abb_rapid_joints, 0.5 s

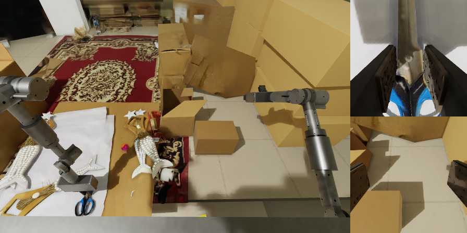R joints 117 -98 -66 -89 10 64 -5, 736 -403 408, 76 1 -65, 3 -100 2, 78. L joints 8 86 -117 80 -71 -2 63, 394 454 34, 0 0 -100, 7 -100 0, 25. Torso joints 22. Base. Camera 83 1 956, 68 -1 -73, 0 -100 1
T_ROB_R: MoveAbsJ [116.6,-98.4,-65.8,-88.8,10.2,64.1,-5.3], vmax, fine, tool0;
T_ROB_R: g_MoveTo 77.9;
T_ROB_L: MoveAbsJ [7.6,85.5,-117.2,80.3,-70.9,-2.4,63.4], vmax, fine, tool0;
T_ROB_L: g_MoveTo 24.5;
Set_torso [21.9];
Set_base [0.0,0.0,0.0];

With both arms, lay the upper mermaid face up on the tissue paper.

T_ROB_L: MoveAbsJ [3.7,81.2,-119.1,87.2,-70.2,-4.9,64.6], vmax, fine, tool0;
T_ROB_L: g_MoveTo 78.0;
